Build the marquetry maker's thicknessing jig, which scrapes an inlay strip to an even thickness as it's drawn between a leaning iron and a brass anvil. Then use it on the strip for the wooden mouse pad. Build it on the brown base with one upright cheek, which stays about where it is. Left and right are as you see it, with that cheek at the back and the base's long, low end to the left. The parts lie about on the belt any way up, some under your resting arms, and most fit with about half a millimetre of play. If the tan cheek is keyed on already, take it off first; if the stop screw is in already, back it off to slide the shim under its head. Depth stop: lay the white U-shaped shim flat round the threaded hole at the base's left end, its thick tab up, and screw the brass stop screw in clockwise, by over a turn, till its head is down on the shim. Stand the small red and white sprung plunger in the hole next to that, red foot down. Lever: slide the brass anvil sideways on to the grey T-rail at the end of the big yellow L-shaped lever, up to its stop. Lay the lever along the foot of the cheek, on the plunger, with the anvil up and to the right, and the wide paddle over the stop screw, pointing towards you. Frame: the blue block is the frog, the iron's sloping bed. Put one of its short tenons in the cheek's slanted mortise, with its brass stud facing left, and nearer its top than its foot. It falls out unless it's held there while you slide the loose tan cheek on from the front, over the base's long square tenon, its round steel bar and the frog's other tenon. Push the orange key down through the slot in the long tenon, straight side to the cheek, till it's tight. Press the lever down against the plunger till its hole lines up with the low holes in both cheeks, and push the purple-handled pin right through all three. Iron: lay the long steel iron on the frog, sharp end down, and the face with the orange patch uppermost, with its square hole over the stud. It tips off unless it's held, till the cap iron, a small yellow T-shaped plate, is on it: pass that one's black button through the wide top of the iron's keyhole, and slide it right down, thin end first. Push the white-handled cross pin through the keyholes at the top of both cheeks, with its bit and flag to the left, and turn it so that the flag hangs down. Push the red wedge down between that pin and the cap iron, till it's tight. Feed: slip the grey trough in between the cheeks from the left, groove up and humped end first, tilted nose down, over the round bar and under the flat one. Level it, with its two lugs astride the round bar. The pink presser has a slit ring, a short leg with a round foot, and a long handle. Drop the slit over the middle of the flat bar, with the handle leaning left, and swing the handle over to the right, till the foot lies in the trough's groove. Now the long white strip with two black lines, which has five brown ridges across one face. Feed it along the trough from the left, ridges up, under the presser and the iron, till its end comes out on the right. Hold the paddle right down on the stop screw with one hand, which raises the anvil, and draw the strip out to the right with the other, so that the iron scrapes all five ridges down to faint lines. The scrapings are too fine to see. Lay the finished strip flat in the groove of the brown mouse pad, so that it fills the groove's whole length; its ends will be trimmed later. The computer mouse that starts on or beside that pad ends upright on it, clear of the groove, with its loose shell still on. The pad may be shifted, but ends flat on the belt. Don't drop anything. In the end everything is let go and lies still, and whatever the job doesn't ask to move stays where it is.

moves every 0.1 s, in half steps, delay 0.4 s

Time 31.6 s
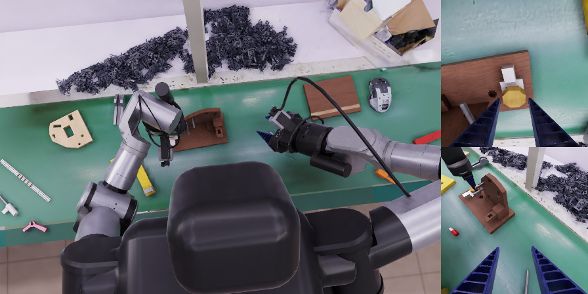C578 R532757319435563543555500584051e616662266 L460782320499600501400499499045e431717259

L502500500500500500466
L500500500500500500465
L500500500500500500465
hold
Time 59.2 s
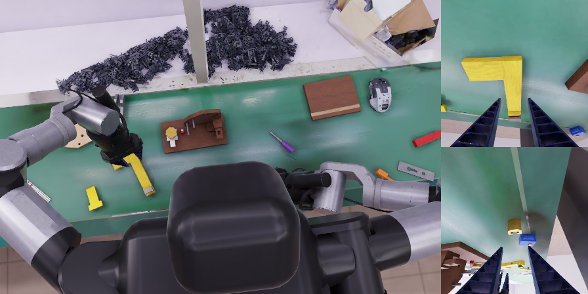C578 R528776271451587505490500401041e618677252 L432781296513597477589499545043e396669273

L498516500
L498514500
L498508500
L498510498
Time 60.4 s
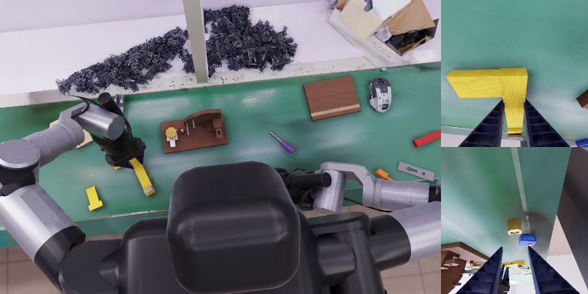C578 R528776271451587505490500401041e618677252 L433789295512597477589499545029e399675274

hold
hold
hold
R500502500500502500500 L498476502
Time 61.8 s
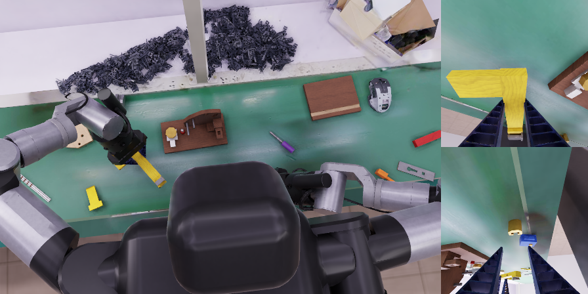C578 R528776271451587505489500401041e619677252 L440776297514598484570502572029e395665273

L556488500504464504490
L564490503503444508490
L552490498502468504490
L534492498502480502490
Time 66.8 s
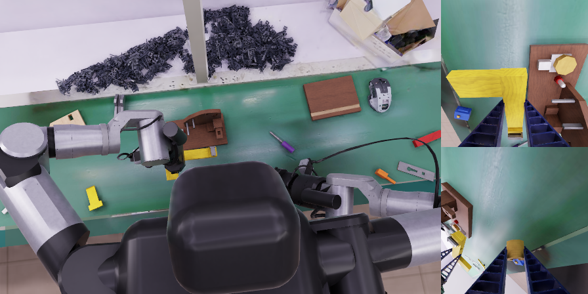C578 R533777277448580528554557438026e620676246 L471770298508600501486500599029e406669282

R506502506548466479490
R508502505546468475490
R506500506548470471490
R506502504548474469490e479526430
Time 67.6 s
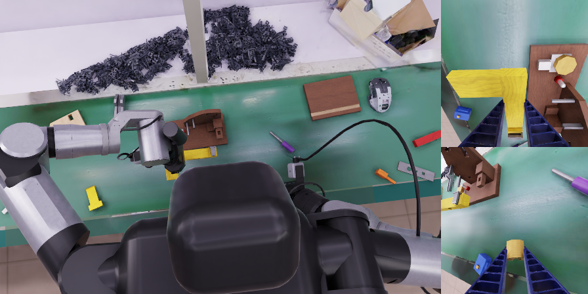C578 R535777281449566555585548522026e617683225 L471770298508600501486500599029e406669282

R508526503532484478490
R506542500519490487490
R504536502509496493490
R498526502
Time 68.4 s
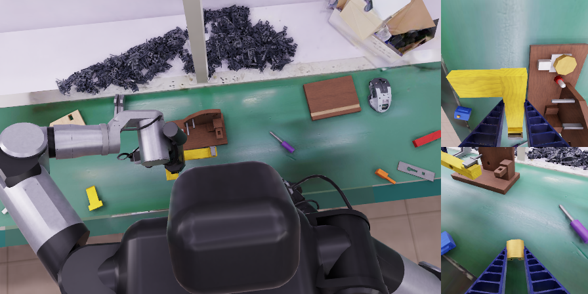C578 R537784282450551570582500558026e606694208 L471770298508600501486500599029e406669282

R498498502
R498498504
hold
hold
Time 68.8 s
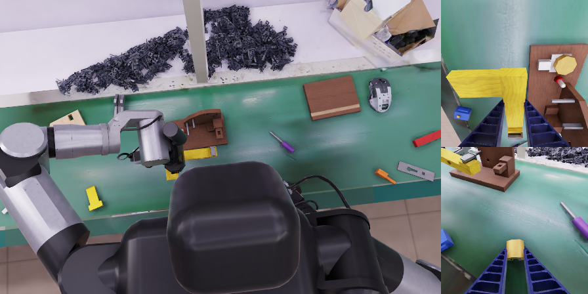C578 R537785282450551570582500558026e606695209 L471770298508600501486500599029e406669282

R498506502
R498512502
R498510500
R498508500
R498512502
R500510502
hold
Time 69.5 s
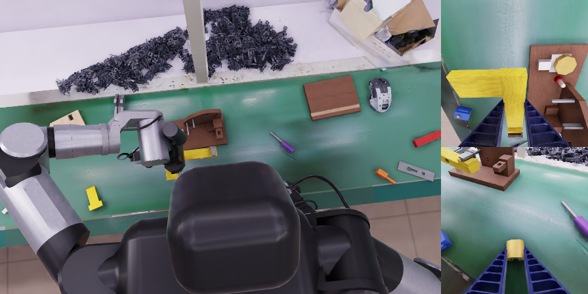C578 R536787282450551570582500558026e606696210 L471770298508600501486500599029e406669282

hold
hold
hold
R500500500500500500514
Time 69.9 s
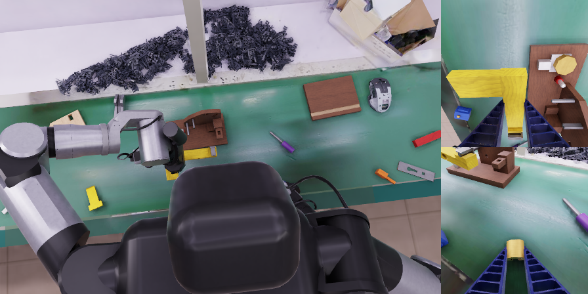C578 R536789282450551570582500558026e605697211 L471770298508600501486500599029e406669282

R500500500500500500511
R500500500500500500509
hold
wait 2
R507478488
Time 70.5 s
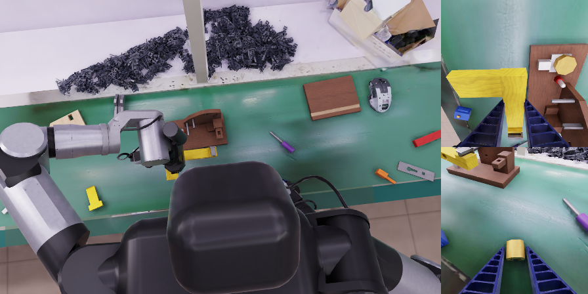C578 R536789282450551570582500558036e606697211 L471770298508600501486500599029e406669282

R514456479
R516452477
R513456481
R516474497493504491500
R508488507487502487500
R490484505484500495500e531484546
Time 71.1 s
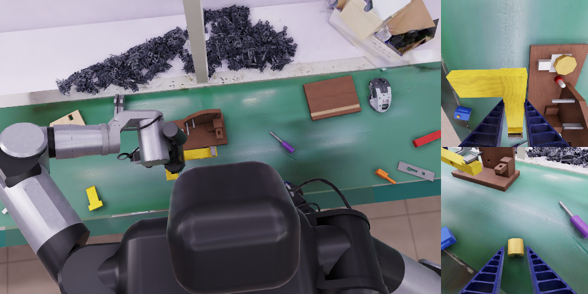C578 R538783280450551570582499558036e607692209 L471770298508600501486500599029e406669282

R484482505469498484500e568480645
R483486507458496471500
R484492501445496462500e523512676
R487496491435492455500e495532680
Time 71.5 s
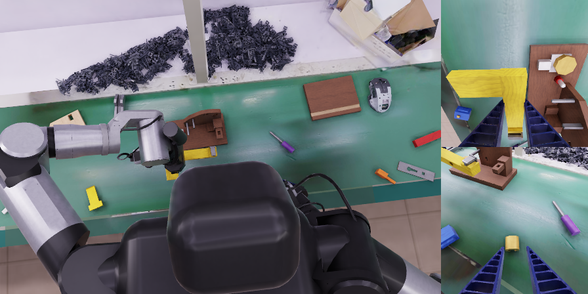C578 R540779279455558568582498557036e609687206 L471770298508600501486500599029e406669282

R485494485427490453500e467548684
R485490481425486451500e437560684
R479484480423484452500e409564682
R483478489437484459500e409548656
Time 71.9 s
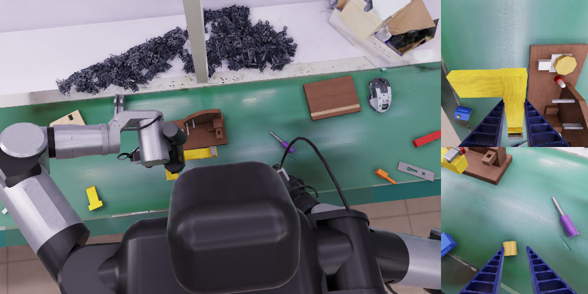C578 R539778283466576556585499553036e615688229 L471770298508600501486500599029e406669282

R488476501452488468500e417530624
R489484515477494482500e447510574
R497496512491500491500
R500500500494500496500
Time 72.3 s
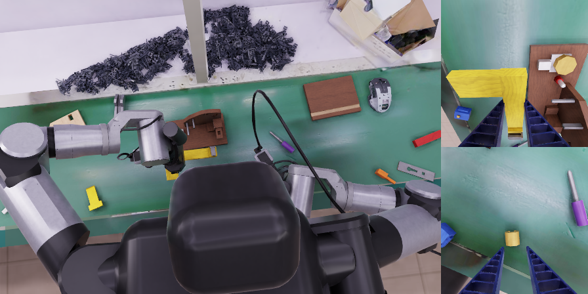C578 R539779280488597519584500555036e608697253 L471770298508600501486500599029e406669282

R498500502496500498500
Re497490516
Re499490514
hold
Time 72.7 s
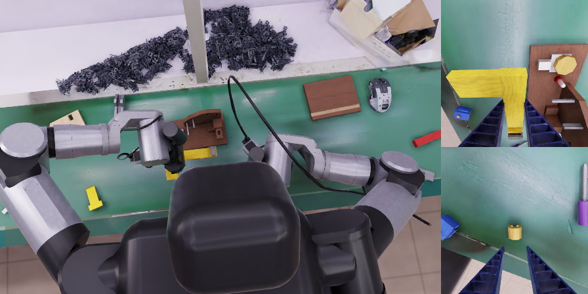C578 R537777281500600501581500558036e597700269 L471770298508600501486500599029e406669282

hold
hold
R502510498
R502520498500500498500
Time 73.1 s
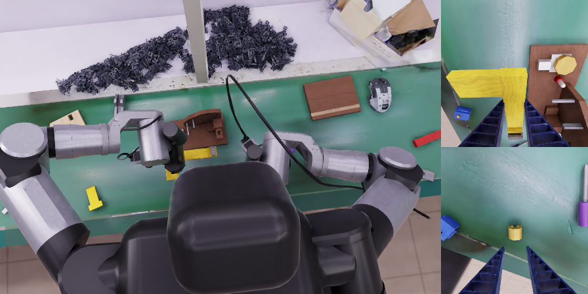C578 R537777281500600500581500558036e596699271 L471770298508600501486500599029e406669282

R502530496
R498534496
R500528496e496500504
R498522496e496498506
R500518500
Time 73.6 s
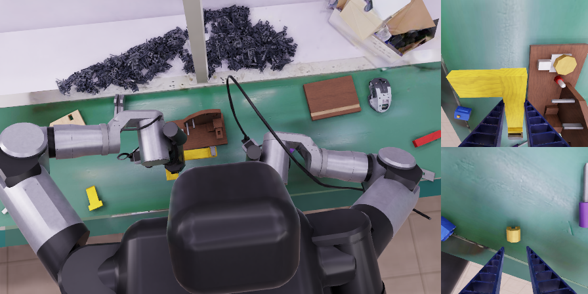C578 R537779282501600500581499558036e596699271 L471770298508600501486500599029e406669282

R500518500
R498516498
R498516498
R496510498
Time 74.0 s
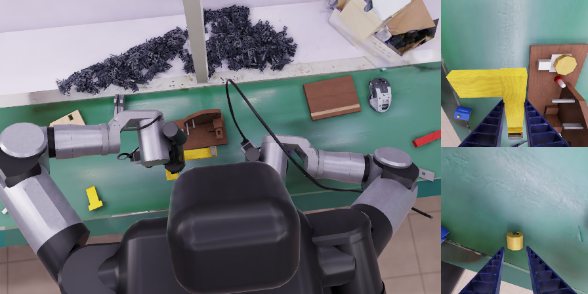C578 R537785281501600500581499558036e595700271 L471770298508600501486500599029e406669282

R498510496
R498514496
R498510496
R498504498498500500464
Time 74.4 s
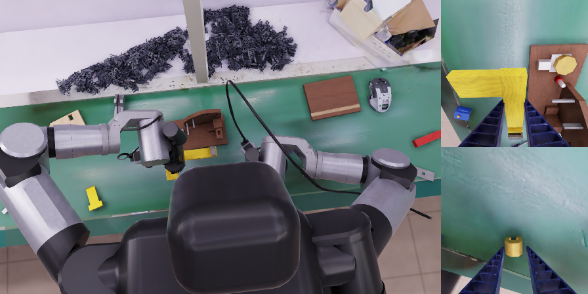C578 R538788282501600500581499558036e595701270 L471770298508600501486500599029e406669282

R496500498498498500464
R496500500500498502476
R496500500500500502475
R500500498500500500475
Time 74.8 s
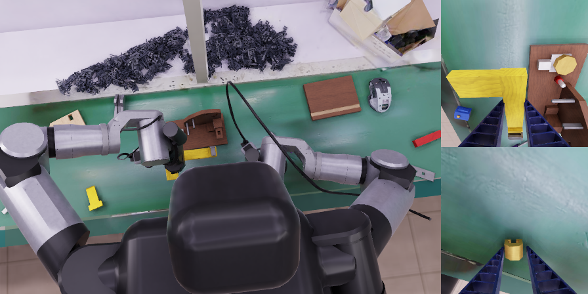C578 R538789281502600500582499558031e594702270 L471770298508600501486500599029e406669282

hold
hold
hold
hold
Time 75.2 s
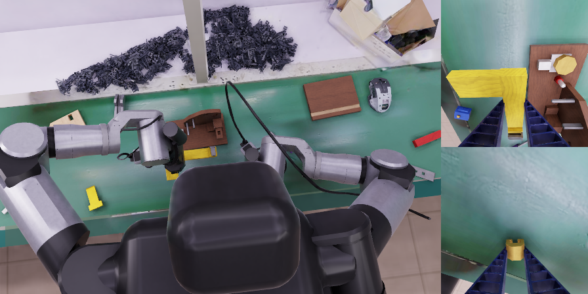C578 R537790281501600500581499558026e594701270 L471770298508600501486500599029e406669282

R498474498
R498450498
R496444506
R496448506
R463452513500514506490
R430454519499526510490
R410462522499528512490
R410470522497528512490e447502542
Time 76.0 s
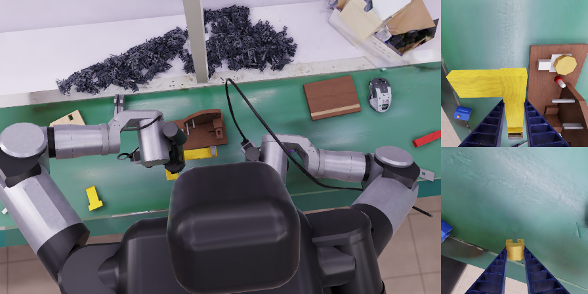C578 R537781280502600499581499558026e595700272 L471770298508600501486500599029e406669282

R410470524497526512490e445496546
R410470526497524510490
R408472521497528510490
R410472524497532510490
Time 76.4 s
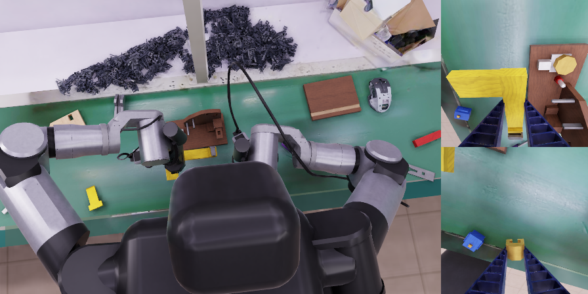C578 R523772283495600497590506542026e588701276 L471770298508600501486500599029e406669282

R436492523497522508490e462490525
R458510525500512506490e478484522
R484518521
R491516515
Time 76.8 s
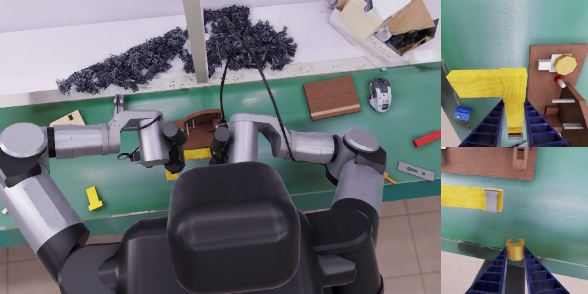C578 R505767287487599497597513522026e577702283 L471770298508600501486500599029e406669282

R495510510
R496504506
R496500502
hold
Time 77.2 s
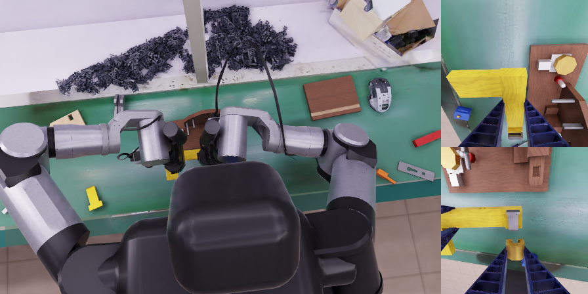C578 R497768291483599497598517514026e572701286 L471770298508600501486500599029e406669282

hold
hold
hold
R495498508
